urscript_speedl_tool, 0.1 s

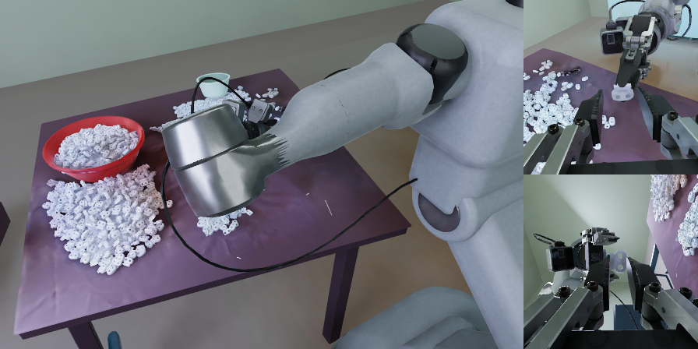R 64 593 924, -80 -1 -60, 0 100 0, 18. L 49 588 910, 51 34 79, 84 1 -55, 33. Camera 784, 0 64 77, 100 0 0

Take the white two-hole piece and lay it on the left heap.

speedl(in_tool([0.000, 0.000, 0.000, 0.00, 0.00, 0.00]), a=5) # right
rq_move(225) # right
speedl(in_tool([0.002, 0.000, 0.017, 0.00, 0.00, 0.00]), a=5) # left
rq_move(172) # left
